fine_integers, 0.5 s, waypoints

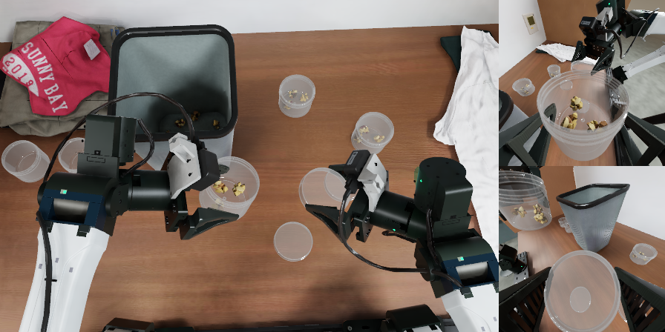R 234 -95 262, 47 80 -38, 82 -55 -15, 83. L 221 66 312, 8 -90 -43, -98 -15 14, 79. Camera 26 37 922, 36 -1 -93, -4 -100 0
23374,-9476,26175,-19825,-9351,-12106,8332,22091,6609,31174,16959,-13228,9195,7912

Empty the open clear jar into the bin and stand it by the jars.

31801,-9406,11762,-25923,-2915,-13744,4316,34766,11868,39501,19097,-5588,7295,3832
